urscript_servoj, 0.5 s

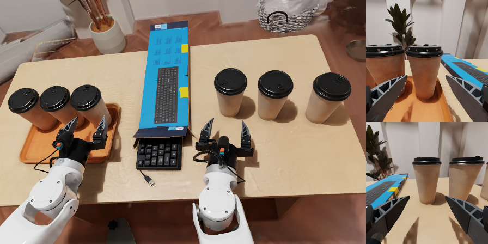R joints -98 -73 75 -92 17 -2 -21, 521 -226 63, 98 -11 -14, -11 -99 0, 82. L joints 96 -70 -69 -97 -19 0 22, 521 181 86, 99 1 -14, 1 -100 0, 82. Camera 138 -210 703, 51 15 -84, 7 -99 -13
servoj([-1.7144, -1.2761, 1.3129, -1.6135, 0.2990, -0.0425, -0.3695]) # right
rq_move(3) # right
servoj([1.6829, -1.2245, -1.1979, -1.6854, -0.3392, 0.0076, 0.3904]) # left
rq_move(4) # left

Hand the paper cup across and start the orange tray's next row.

servoj([-1.7109, -1.2777, 1.3110, -1.6088, 0.2990, -0.0425, -0.3702]) # right
rq_move(1) # right
servoj([1.7028, -1.2183, -1.2006, -1.7040, -0.3358, 0.0046, 0.3968]) # left
rq_move(0) # left
